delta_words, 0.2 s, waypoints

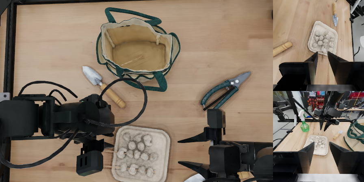R 60 563 -68, -92 40 0, 0 -1 100, 40. L -118 628 -49, 52 80 -31, 12 -43 -90, 26. Camera 706, -8 99 12, 100 8 0

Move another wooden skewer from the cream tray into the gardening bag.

R right 0 tipaway 0 open 1 L left 18 down 15 near 19 tipaway 6 cw 9 tipright 5
